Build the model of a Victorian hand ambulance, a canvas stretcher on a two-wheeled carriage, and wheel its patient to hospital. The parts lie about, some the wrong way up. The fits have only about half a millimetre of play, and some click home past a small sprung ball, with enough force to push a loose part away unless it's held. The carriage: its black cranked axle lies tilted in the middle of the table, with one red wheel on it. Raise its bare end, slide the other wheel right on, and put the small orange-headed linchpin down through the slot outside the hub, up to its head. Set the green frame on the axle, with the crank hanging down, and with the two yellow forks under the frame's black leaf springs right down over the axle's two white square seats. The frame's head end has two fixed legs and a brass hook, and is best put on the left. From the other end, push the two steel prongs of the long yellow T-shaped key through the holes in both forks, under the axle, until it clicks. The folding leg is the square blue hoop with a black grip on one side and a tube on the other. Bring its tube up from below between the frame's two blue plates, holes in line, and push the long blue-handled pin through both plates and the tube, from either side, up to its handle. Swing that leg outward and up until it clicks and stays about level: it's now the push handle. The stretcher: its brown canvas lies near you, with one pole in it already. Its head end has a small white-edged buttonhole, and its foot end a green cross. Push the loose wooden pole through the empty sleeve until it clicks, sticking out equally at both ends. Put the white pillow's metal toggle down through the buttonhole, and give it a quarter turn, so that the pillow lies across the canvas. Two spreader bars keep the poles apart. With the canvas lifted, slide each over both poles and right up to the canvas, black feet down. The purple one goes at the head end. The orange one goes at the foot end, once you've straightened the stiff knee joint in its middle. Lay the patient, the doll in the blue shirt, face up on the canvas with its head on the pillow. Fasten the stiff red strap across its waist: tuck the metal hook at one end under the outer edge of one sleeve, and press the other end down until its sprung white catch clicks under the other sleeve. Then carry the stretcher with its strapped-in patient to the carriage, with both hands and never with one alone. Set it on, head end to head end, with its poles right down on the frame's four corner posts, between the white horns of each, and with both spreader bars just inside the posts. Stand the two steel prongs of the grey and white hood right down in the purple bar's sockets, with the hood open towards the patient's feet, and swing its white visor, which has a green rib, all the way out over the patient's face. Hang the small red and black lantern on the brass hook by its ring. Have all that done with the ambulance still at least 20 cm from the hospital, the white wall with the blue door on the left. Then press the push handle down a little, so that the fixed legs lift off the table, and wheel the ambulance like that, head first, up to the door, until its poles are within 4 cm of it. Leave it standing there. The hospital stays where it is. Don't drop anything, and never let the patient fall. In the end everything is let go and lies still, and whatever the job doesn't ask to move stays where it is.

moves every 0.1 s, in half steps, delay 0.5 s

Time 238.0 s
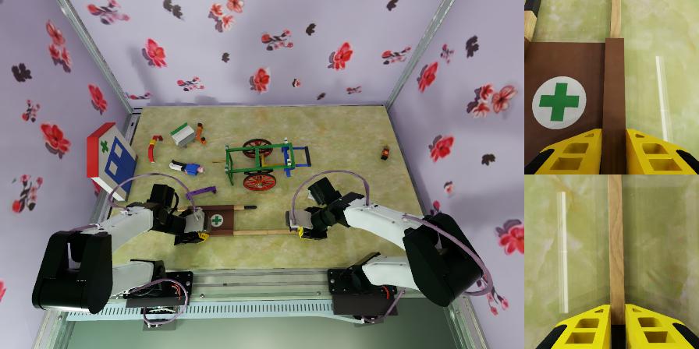C559 R534709317458591498498502600010 L459707315567574502504499400017

R411490508500500513500 L502498504
R411490508501500511500
R412492510502500510500
R416492508503500507500
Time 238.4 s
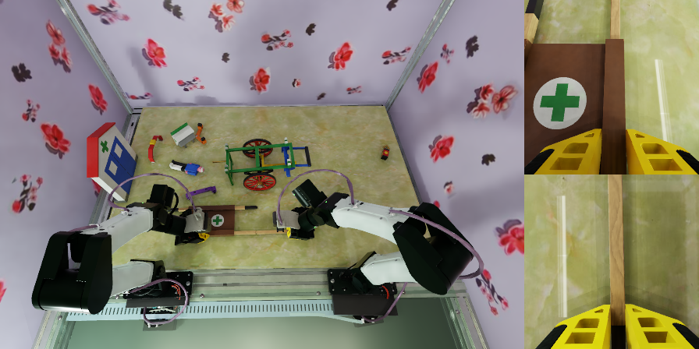C559 R522708317455589498497501600010 L460705315569572503504500400017

R417494507503500507500
R419496506503500505500
R424498507503502505500
R430498506503500505500
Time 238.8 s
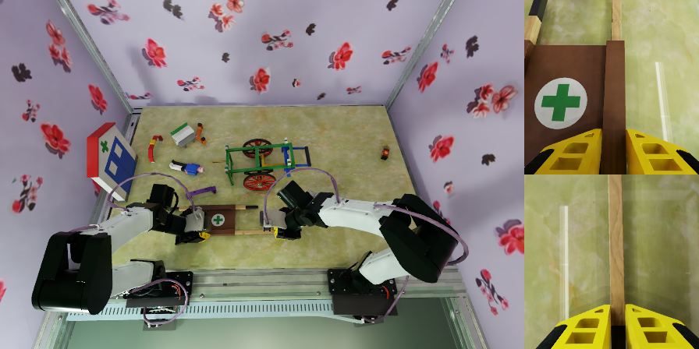C559 R512707317453588497497502600010 L460705315570571503505500400017

R441498505
R447500505
R452500505
R454500506
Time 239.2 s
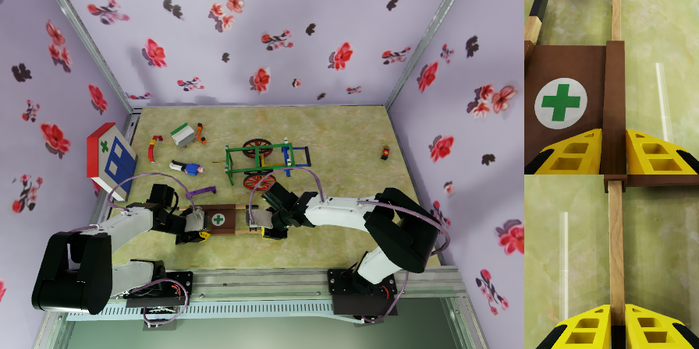C559 R502707317452588497497502600010 L460705316571571503505500400017

R459500506
R460500505
R460500505
R459500506
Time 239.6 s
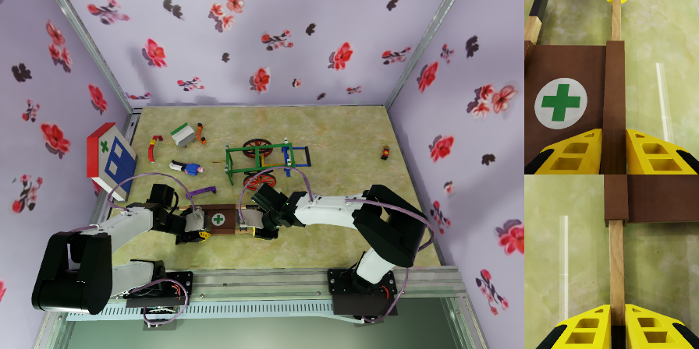C559 R496706317452588497497502600010 L460705316571571503505500400017

R465500505
R472500506
R477502506
R477502506
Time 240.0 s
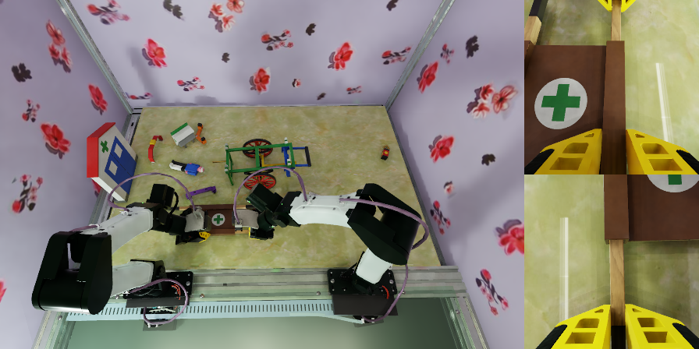C559 R492706317452588497497502600010 L460705316571571503505500400017

R477502506
R477502506
R481500507
R487498506
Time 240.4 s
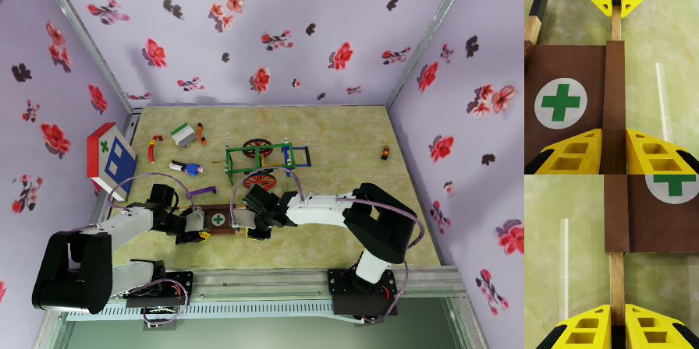C559 R491706317452588497497502600010 L460705316571571503505500400017

R492498506
R494496505
R495496504
R497496503
R497496503
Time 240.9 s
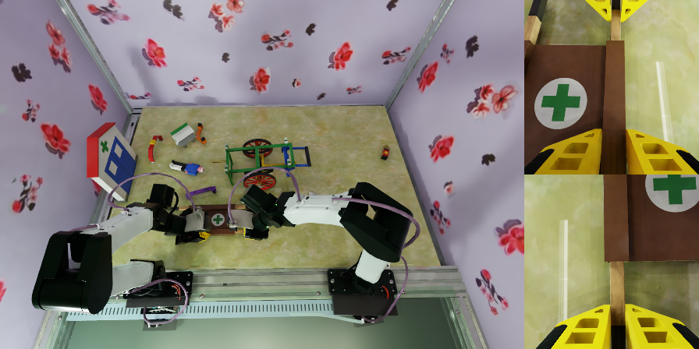C559 R489707317451587497496502600010 L460705316570571503505500400017

R497496503
R497498503
R497498503
R499498503
hold
R499498503
R499498503
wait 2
R495498503501502502504 L500500500500500500504
R489498501
R487498501
R485498500
R487498500
R491498500
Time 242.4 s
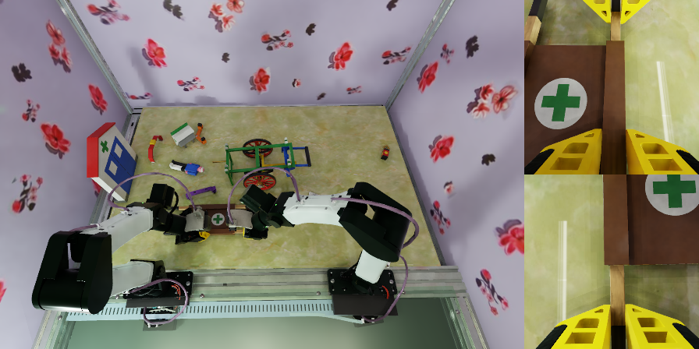C559 R489707317451587498497501600010 L460705316570571504505500400017

R493498499
R496498500
R496498500
R496498500
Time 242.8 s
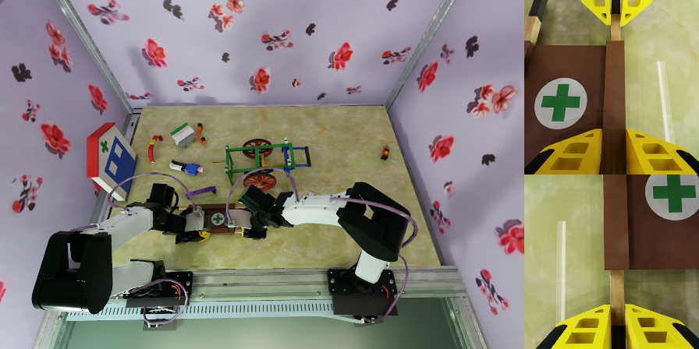C559 R487707317451587498497500600010 L460705316570571504505501400017

R496498500
R496498500
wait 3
R498504501500500500500 L501504497
R498508501502500499500 L499510498501500497500
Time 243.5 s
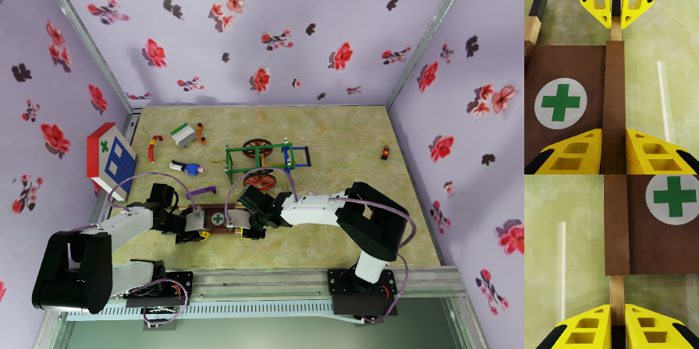C559 R487707317450587498497500600009 L460705316570571504505501400017

R500512500504500498500 L499516498
R502516499 L500520496503500497500
R502514499 L501516493
R504510498 L500512491
R505508497 L500510491
R505506497 L500508491
R507508497 L499510489
R507508497 L499508489
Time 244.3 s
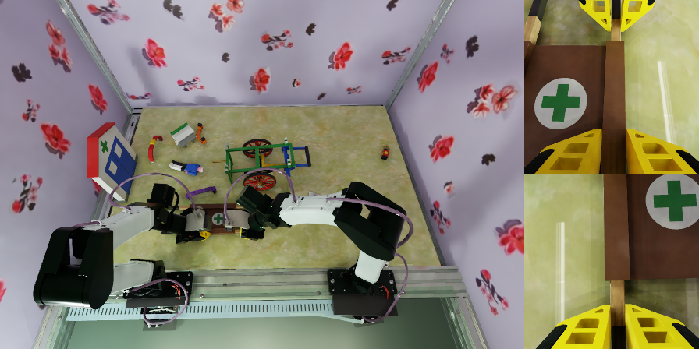C559 R486708318451587499498500600009 L460706317570571504504502400017

R507506497 L499508489
R505504497 L500506491
R505504497 L499504494
R505504497 L500502496
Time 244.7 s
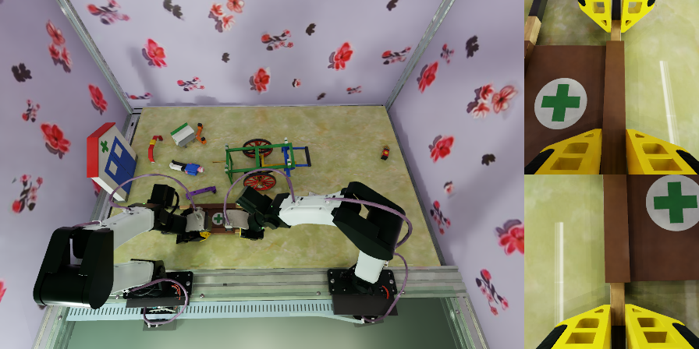C559 R486708318451587500498499600009 L460707317570571505504503400017

R504502500 L498502496
R504502500
R506502499
R506502499
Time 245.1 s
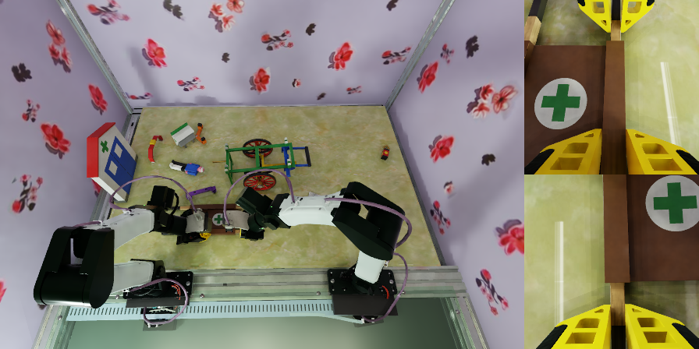C559 R486709317451587500498499600009 L460707316571570505504504400017

R505502497
R505502497
R505502497
R505500497
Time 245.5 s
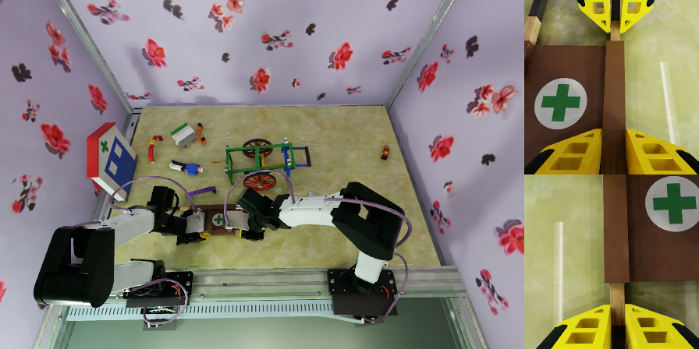C559 R486709317450587500497498600009 L460707316571570505504503400017

R505502497
R508502498
R510502498
R512502497
R514500496
R514502496
R514502496
R514502496499500494500
R514502496499500494500
R514502496499500494500
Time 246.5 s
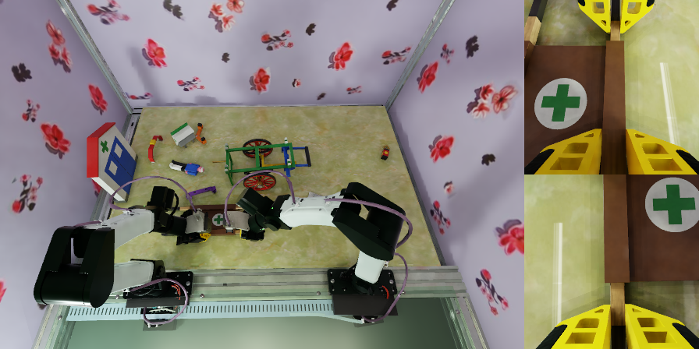C559 R486709317449586500497498600009 L460707316571570505504503400017

R514502496497500495500
R514502496497500495500
R512502497497500495500
R510502498
R508502498
R506502499
R506504499
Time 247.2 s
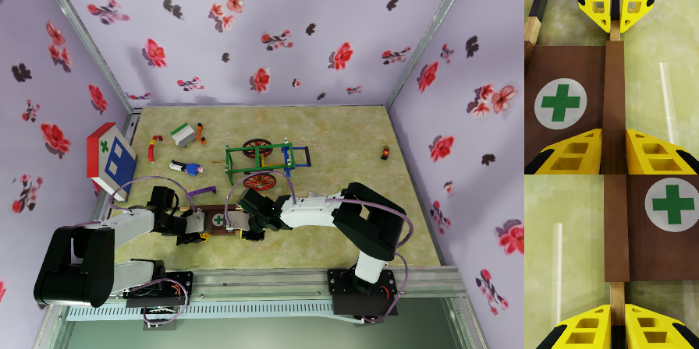C559 R486709317449586500497498600009 L460707316571570505504503400017

R506502499
R504502500
hold
hold
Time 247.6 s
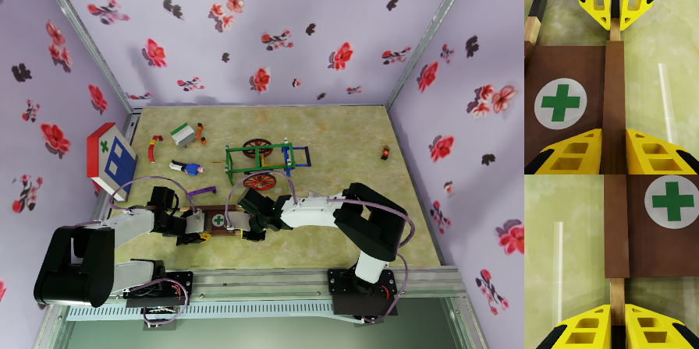C559 R487709317450587500497498600009 L460707316572570505504502400017

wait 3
R500502500501500497536 L499500503503500501514
R500502500501500497536 L499500503501500502514
R495500503503500501522 L501500502502500499510
R487494506503500505500
R485494505503500507500
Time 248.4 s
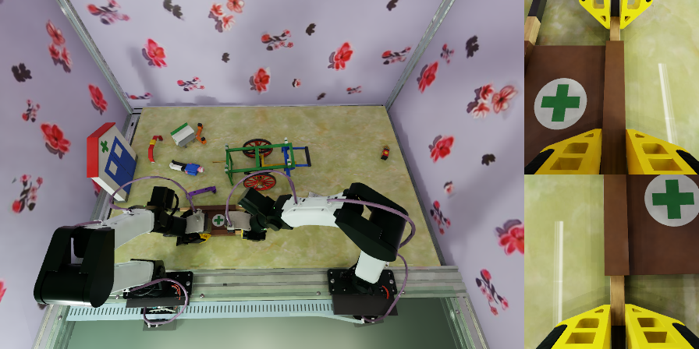C559 R487708317450587500497498600009 L460707316572570505504502400017

R485494505503500505500
R485494507503500505500
R487494506503500505500
R500470504503500505500 L483480501
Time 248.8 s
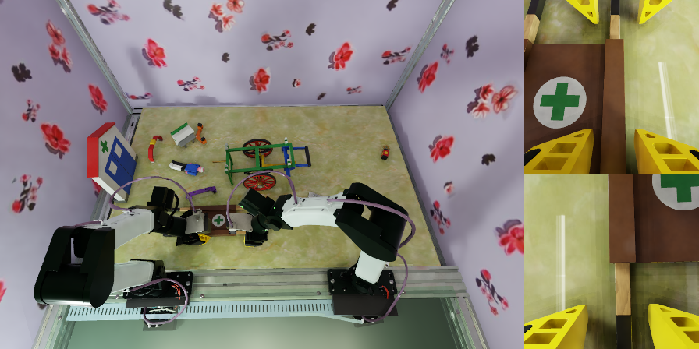C559 R489710316454589499497500600045 L460708316571570505504502400030

R515448504 L464464499
R546438514502504504500 L450444506499492503500
R577442524501508502500 L450426512498488505500
R621470539497516497500 L452412524490470511500
R659506539490520492500 L447410529480452518500
R679524539484520490500 L443408535471434522500
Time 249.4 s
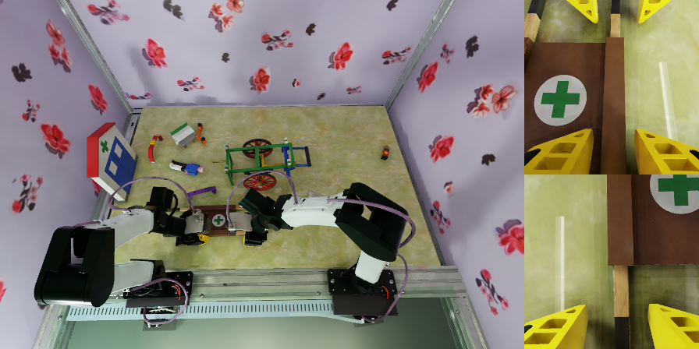C559 R489706317451587501497498600045 L456706316571571507508502400030

R674520539485518491500 L439408539464422523500
R665514534485516496500 L437412540463418524500
R659510530487514500500 L435416541464416523500
R651512523485512500500 L444430530470426521500
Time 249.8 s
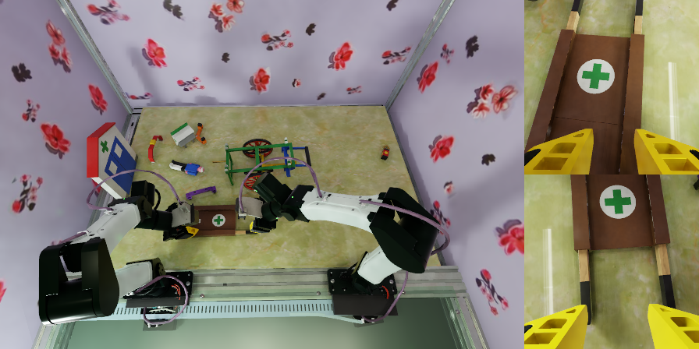C559 R502697328448584511508493599045 L449696321566573516519504402030

R644514517484510503500 L453444522474438516500
R611512506484504503500 L469468510481458511500
R580506503485500505500 L480482505487474506500
R533506489485492507500 L489490501494486505500
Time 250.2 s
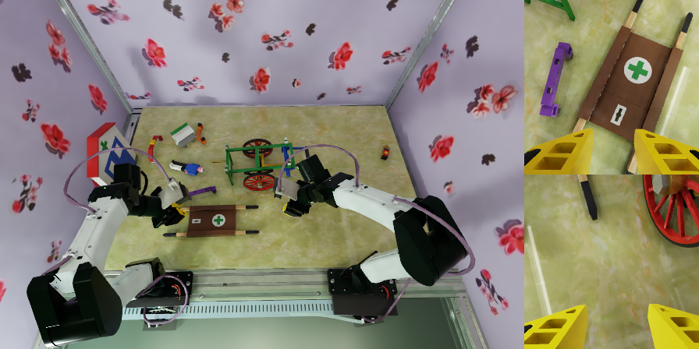C559 R530697343453586520528493596045 L441682330550583527552497415030

R504506476486490509500 L493488503497492503500
R489510467484490509500 L494486507500494504500
R488510470484494509500 L495486509
R489510472484496508500 L497486508
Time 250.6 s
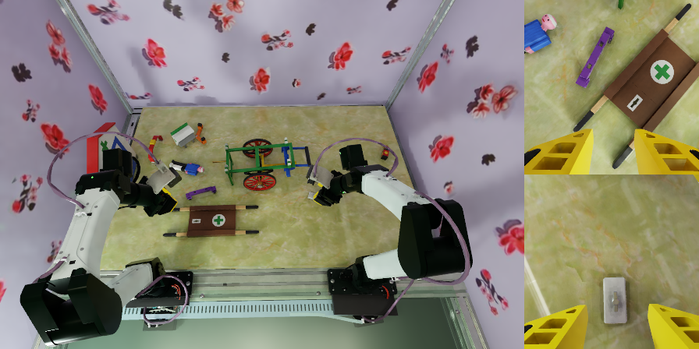C559 R554697352457587526540493591045 L435676332538588529571493430030

R491510471484496508500 L499490507
R493508475485498507500 L499496503
R494504483491498504500
R497502493
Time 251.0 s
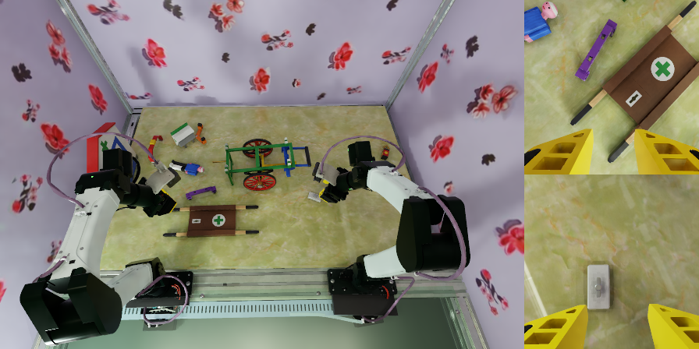C559 R555697352456586525537492593045 L435676332536589528573492432030

hold
hold
hold
hold
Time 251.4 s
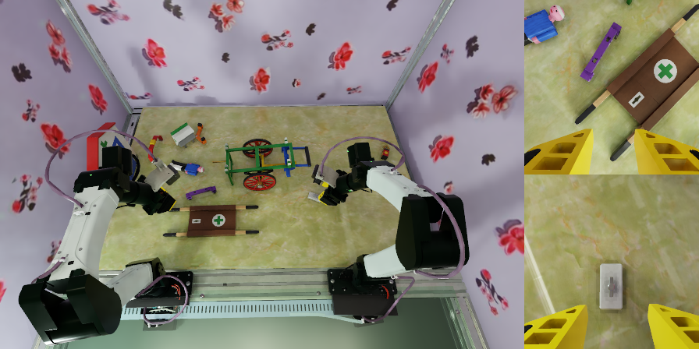C559 R554698349453586519535498593045 L434675332535589529574493433030

hold
hold
hold
R491518504500502500500
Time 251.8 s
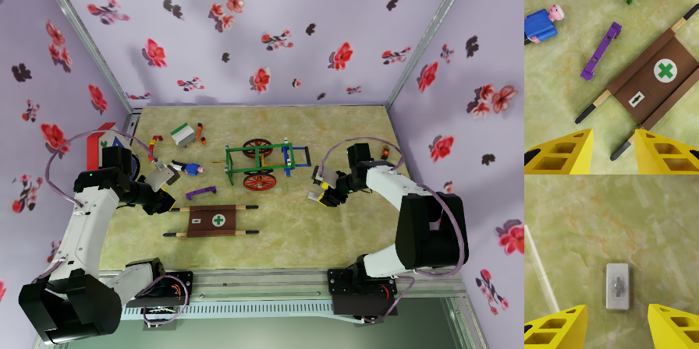C559 R554698349453586518535500594045 L434675332535589529574493433030

R482532508498504501500
R477542508498506501500
R482534508
R485532505503506501500
R487530506502506499500
R488534503
R489532501
R491530500
R493530499
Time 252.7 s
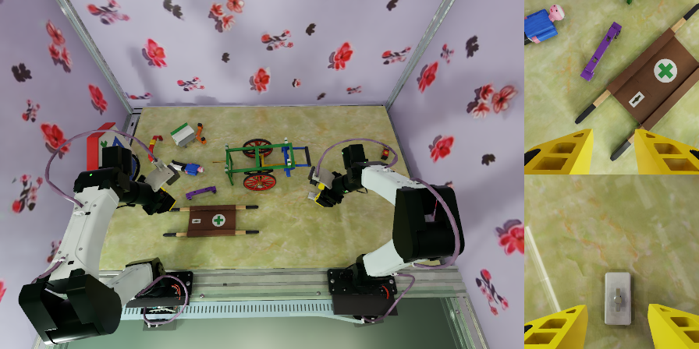C559 R551702350452586517536501593045 L434675332535589529574493433030

R493530499
R493532499
R495526498
R498522496
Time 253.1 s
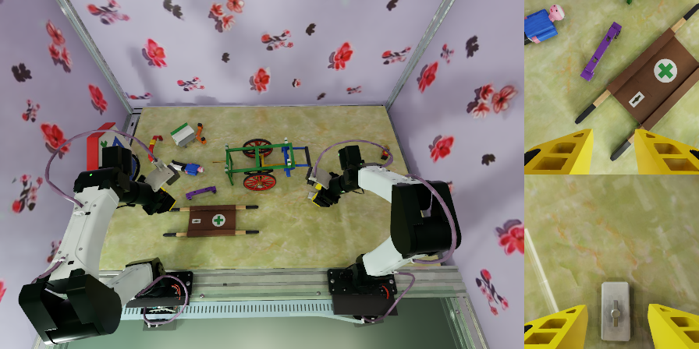C559 R550705351451586517536502593045 L434675332535589529574493433030

R503518497
R502518495
R504518494
R503518492498504496500
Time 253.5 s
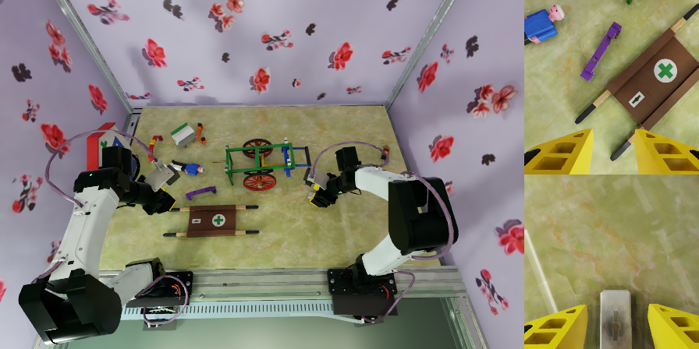C559 R548707351451585517536502593045 L434675332535589529574493433030

R504514494
R502508499
hold
hold
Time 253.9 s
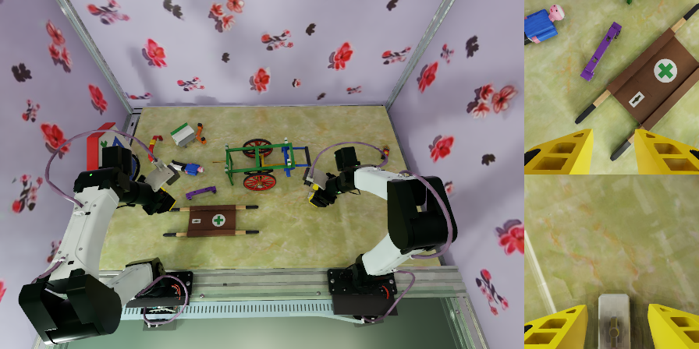C559 R548708352451585518537501593045 L434675332535589529574493433030

hold
hold
hold
R499500498500500500460
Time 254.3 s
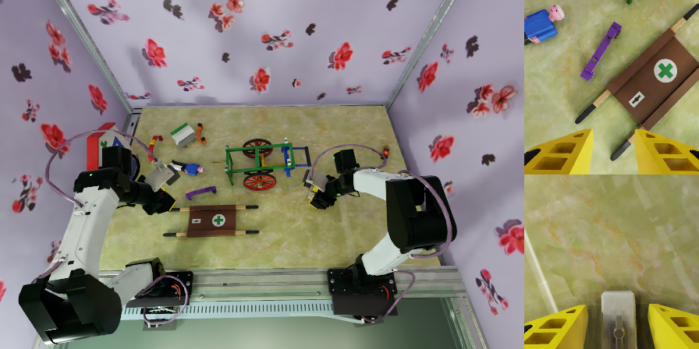C559 R548709351452586518538501592045 L434675332535589529574493433030

R499500498500500500460
R499500498500500500475
R500500500500500500477
R500500500500500500477
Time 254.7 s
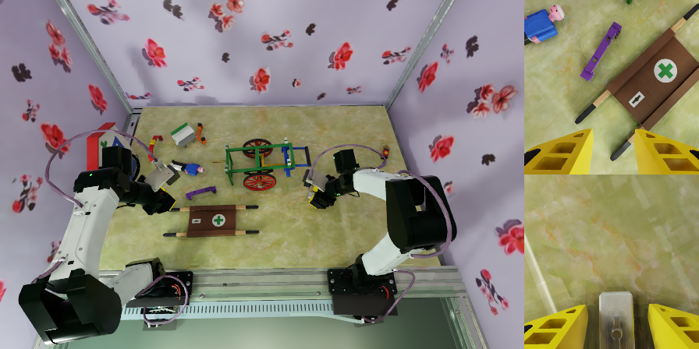C559 R548709351453586518538501592045 L434675332535589529574493433030

R500500500500500500477
hold
hold
hold
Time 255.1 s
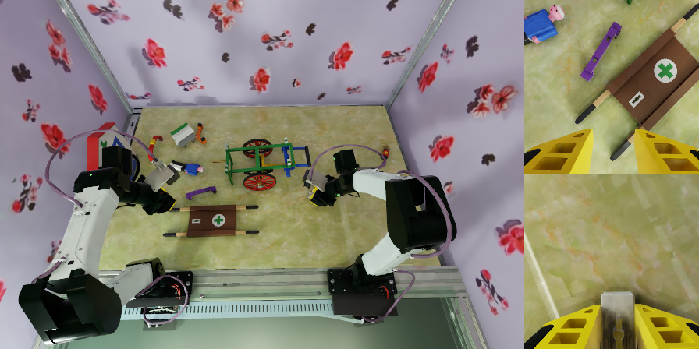C559 R548709351453586518538501592023 L434675332535589529574493433030

hold
R499472498 L533486496513506490540
R497446497499500503490 L566472490525510482540
R475420489485506516490 L611452478542518467529
R454396486474510530490 L638442474552518456509
R425382475458516548490 L642440479554516451505
R407378457443520562490 L635436491554512449500
R397376444433522570490 L623436503550508451500
R394368441429524575490 L613432512550502451500
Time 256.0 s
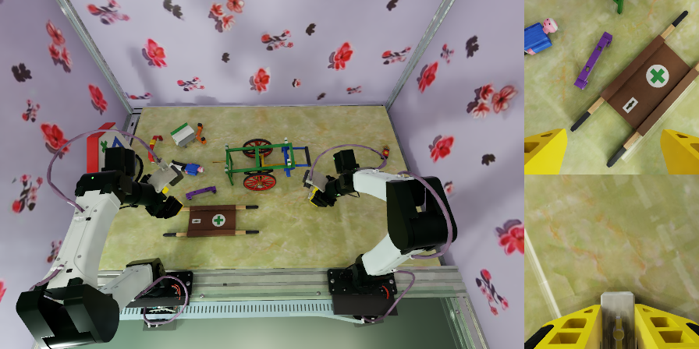C559 R548707350453587517539504592023 L442671330541584535568496427073

R393362446430524577490 L608426519553498452500
R394352452430524577490 L607418521554496449500
R405358460438522571490 L592416528553492452500
R416372466445520567490 L578414530548488451500
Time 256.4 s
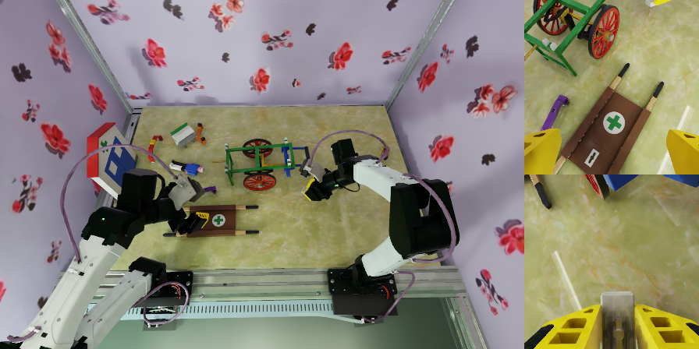C559 R537694348436576505543531585023 L466664322565563543553503415077

R435394473455516556490 L545430535535484462500
R445402486464512550490 L518444534524482471500
R452404496474510545490 L501454530518482476500
R457408498482508541490 L497468521513486481500
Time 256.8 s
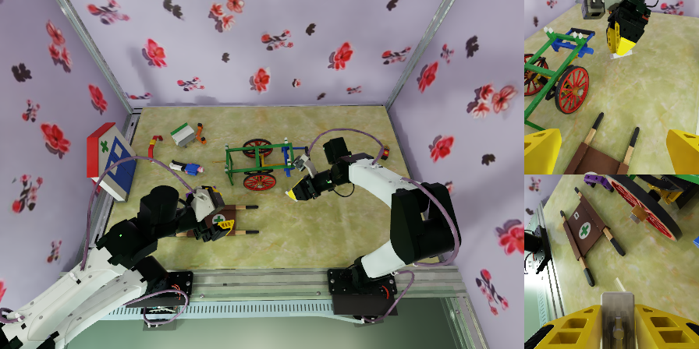C559 R522680340415552493537569562023 L485659318580541543543512410077

R461410496484506538490 L494478520509488485500
R463410495489506538490 L494484516507488486500
R462406493489506538490 L495482513506490489500
R464406493491508537490 L497480508507494490500
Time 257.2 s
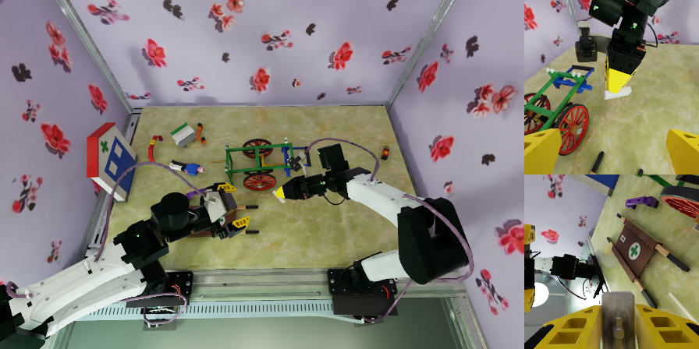C559 R513672335405532492526588539023 L491654320583528548545517413077

R463402495492510539490 L498480505505496491500
R464406499491514537490 L500488500504500494500
R477426506496514530490 L500496500
R488444512501512522490
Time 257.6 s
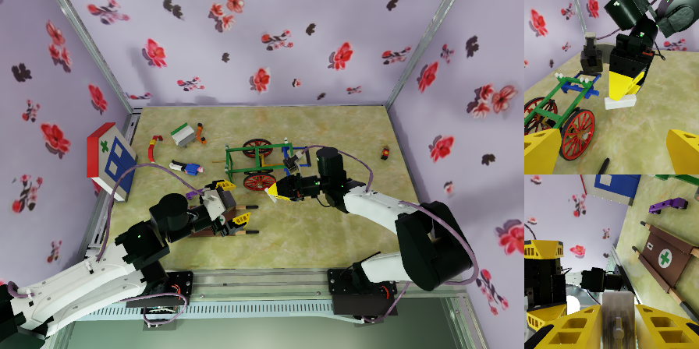C559 R507666333402518493516596524023 L491653322582525552550517415077

R499460518505510515490
R500470515507508510490 L502502495
R501476513508506507490 L502504495
R501478511510506507490 L501504497
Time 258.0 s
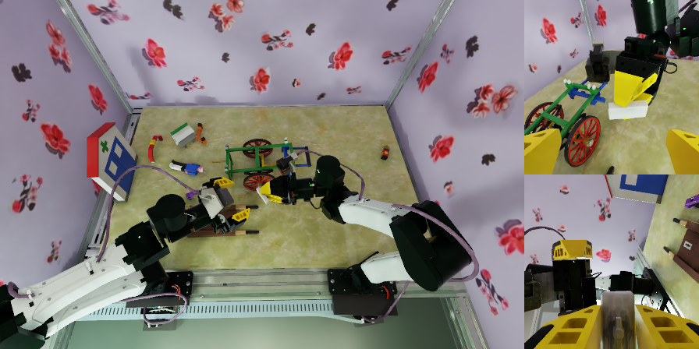C559 R501658329400504493503599514023 L490651323581520555552517416077

R502482510509506505490
R502486508509504505490
R501490506505502502490 L501504497
R501492502 L501504497
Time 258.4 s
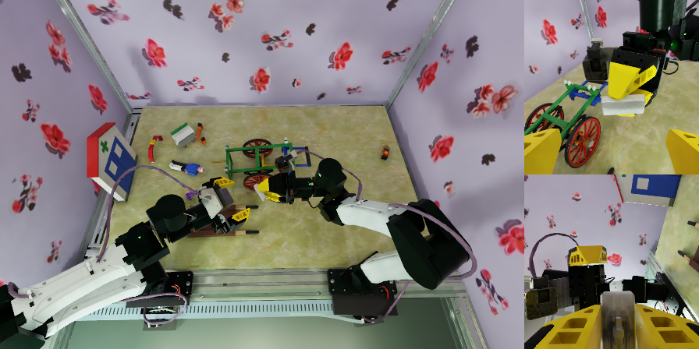C559 R500655331400500496499599512023 L490650323581519555552517416077

R500494500 L501504497
R500494500 L501504497
R500494500
R498494501
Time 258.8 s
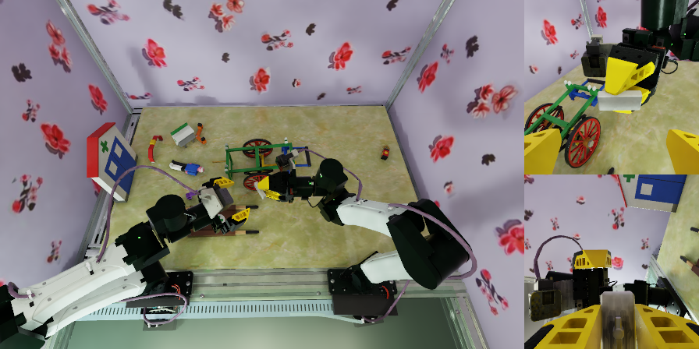C559 R500653331400498497497599515023 L490650323581519555552517416077

R498494501
R500496500
R500496500
hold
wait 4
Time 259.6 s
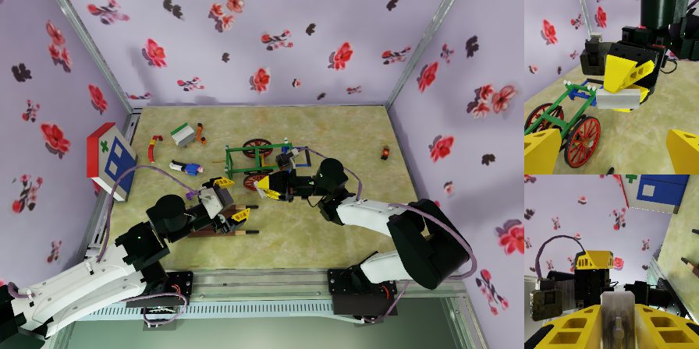C559 R500653331400498497497599516023 L490651323582519554552517416077

hold
L518504510
L534508515
L534504515
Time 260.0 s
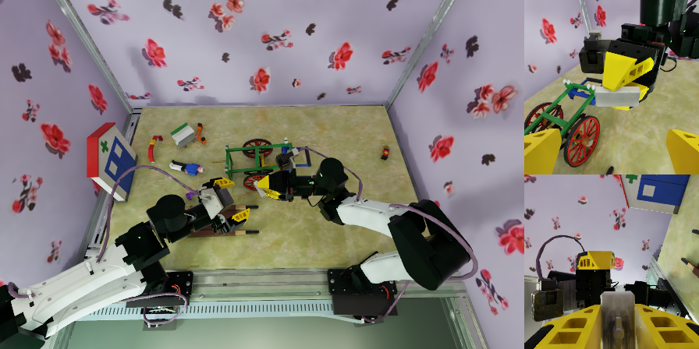C559 R500653331400498497497599516023 L490651322582520554552517416077

L538498520
L532484522506494493500
L528470522508492488500
L525468526508492488500
L522464528508492488500
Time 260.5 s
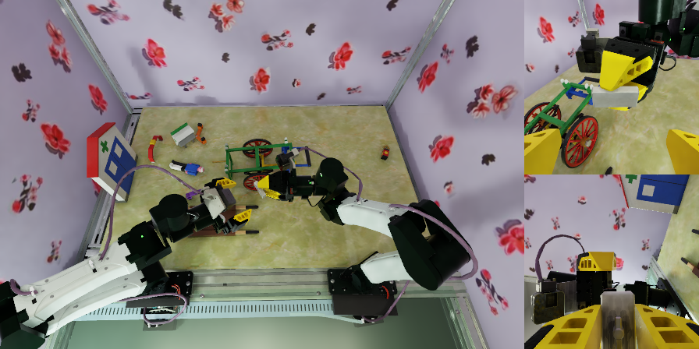C559 R500653331400498497498599516023 L494656323582525552549517414077

L520464528508492488500
L520460528508492488500
L522456528509492487500
L522454529509492487500
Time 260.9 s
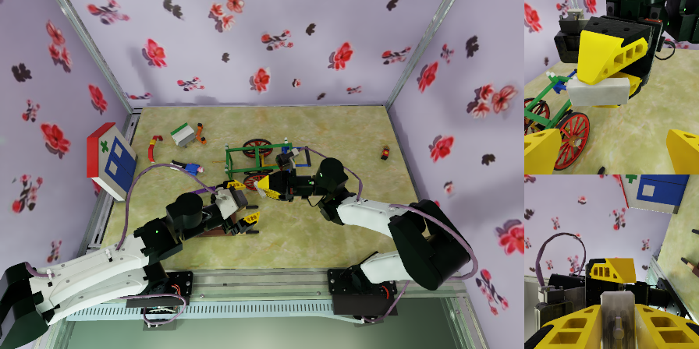C559 R500653331400498497498599516023 L498658324582526551548517414077

L522452528509492487500
L515452524509492485500
L512452521509492487500
L510454517508492488500
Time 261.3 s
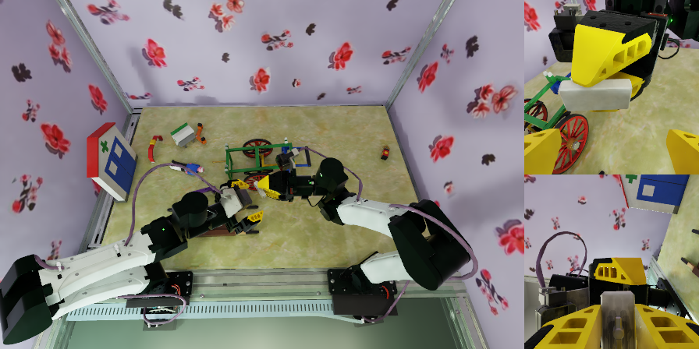C559 R500653331400498497498599516023 L500660325582527551548517414077

L508458518506492489500
L508458518506494489500
L508458518506494489500
L507462515507494490500
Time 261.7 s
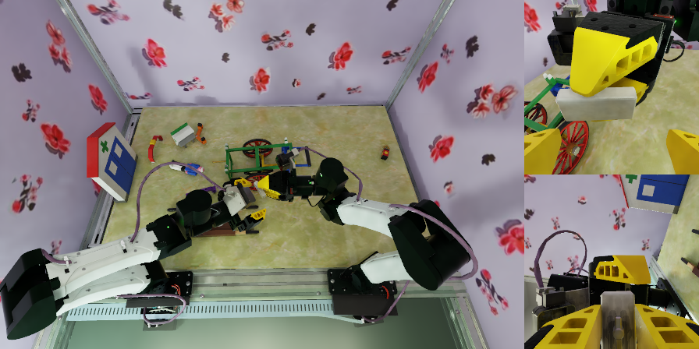C559 R500653331400498497498599516023 L501659326582526551548517414077

L502476510504496494500
L501492506
hold
hold
